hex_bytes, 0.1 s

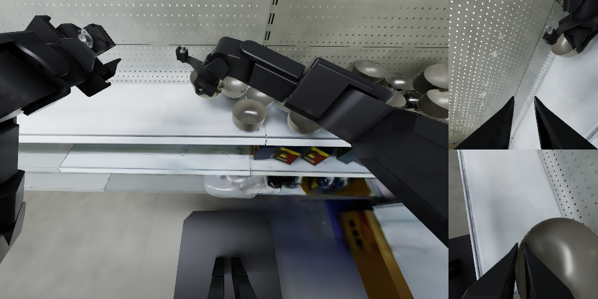R -88 311 417, -53 80 30, 29 -16 94, 11. L -247 145 320, 16 23 96, 38 88 -28, 33. Base. Camera 428, 0 87 49, 100 0 0

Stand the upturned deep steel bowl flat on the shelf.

82084777074E80B7A7FFF800800800800800800AA6800800800
